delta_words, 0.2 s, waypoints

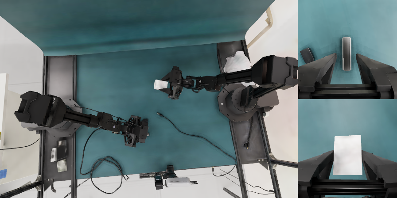R 60 918 279, -81 57 14, 16 -1 99, 42. L -46 979 33, 50 86 -10, -18 -1 -98, 33. Camera 1007, -1 98 22, 100 1 0

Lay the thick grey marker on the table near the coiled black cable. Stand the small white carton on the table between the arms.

R right 0 close 10 L left 23 up 24 away 4 tipnear 3 tipright 12 open 4
